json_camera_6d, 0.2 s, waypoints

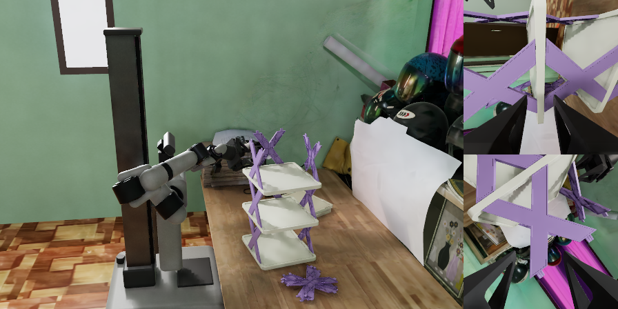R 64 11 1715, 75 17 63, -26 -82 52, 67. L 149 29 2026, 30 50 -81, -6 86 51, 37. Base. Camera 1079, 0 -94 -34
{"right": {"position": [0.064, 0.011, 1.715], "rotation": [-0.604, 0.555, 0.572, -0.256, -0.815, 0.520], "gripper": 0.067}, "left": {"position": [0.149, 0.029, 2.026], "rotation": [-0.951, 0.105, -0.290, -0.060, 0.860, 0.507], "gripper": 0.037}, "base": [0.000, 0.000, 0.000]}

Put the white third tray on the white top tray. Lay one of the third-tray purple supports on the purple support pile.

{"right": {"position": [0.081, 0.008, 1.718], "rotation": [-0.595, 0.558, 0.579, -0.257, -0.814, 0.521], "gripper": 0.067}, "left": {"position": [0.153, 0.042, 2.017], "rotation": [-0.952, 0.092, -0.293, -0.079, 0.849, 0.523], "gripper": 0.039}, "base": [0.000, 0.000, 0.001]}
